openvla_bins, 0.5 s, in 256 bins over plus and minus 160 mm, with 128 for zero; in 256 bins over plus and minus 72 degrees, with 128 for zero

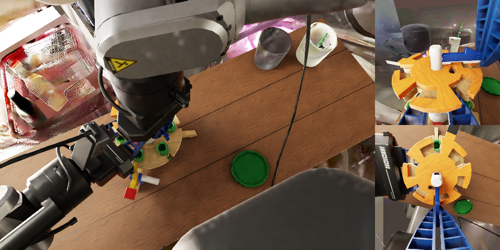R -44 12 554, 0 39 92, 70 -66 28, 6. L -85 -4 631, 70 -58 41, 70 66 -26, 24. Camera 878, 0 -36 -93

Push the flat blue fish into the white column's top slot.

124 124 130 128 128 128 0 128 128 128 128 128 128 0
